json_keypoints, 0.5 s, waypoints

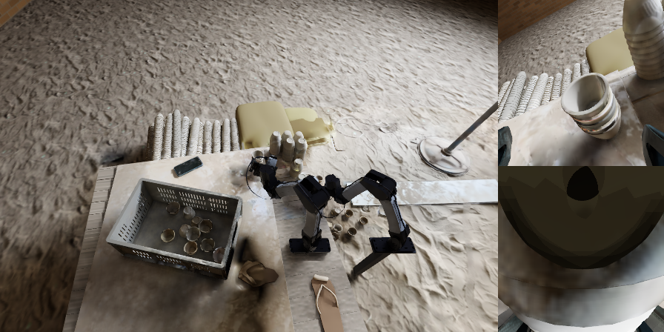R 330 200 -1, 32 87 -38, 94 -35 -1, 69. L 414 442 144, 95 15 -26, 3 -90 -43, 98. Camera -426 542 1255, 59 -2 -81, -2 -100 2
{"right": {"points": [292.1, 95.4, 44.5, 288.7, 215.1, -0.5, 371.8, 184.2, -1.6]}, "left": {"points": [299.5, 423.5, 174.8, 415.7, 388.4, 119.0, 412.4, 494.7, 169.2]}}

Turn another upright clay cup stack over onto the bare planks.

{"right": {"points": [292.0, 95.4, 44.5, 289.5, 214.6, -0.6, 370.3, 184.8, -1.6]}, "left": {"points": [301.8, 420.1, 113.4, 416.8, 384.4, 55.3, 409.8, 496.2, 92.8]}}
